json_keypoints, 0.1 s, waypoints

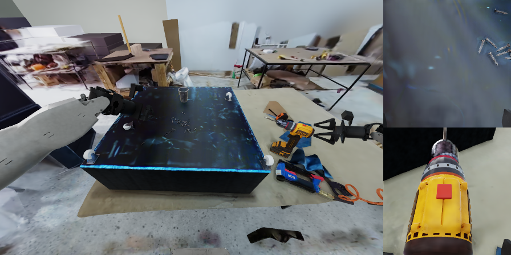R 600 -602 -7, 54 73 -42, 80 -59 1, 89. L 620 281 110, 65 -30 -70, -42 -91 -1, 89. Base. Head 0 43. Camera 157 62 449, 72 0 -69, -1 -100 -1
{"right": {"points": [534.7, -688.9, 43.4, 556.1, -569.2, -7.4, 643.7, -634.0, -6.4]}, "left": {"points": [542.6, 316.5, 193.8, 597.2, 231.3, 109.3, 643.5, 330.3, 110.0]}, "base": [0.0, 0.0, 0.000], "head": [0.000, 0.756]}

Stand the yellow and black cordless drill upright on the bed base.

{"right": {"points": [560.6, -674.5, 31.8, 572.3, -554.2, -21.3, 665.2, -613.1, -20.4]}, "left": {"points": [542.3, 316.1, 193.6, 597.2, 230.9, 109.3, 643.5, 329.8, 110.1]}, "base": [0.0, 0.0, 0.001]}
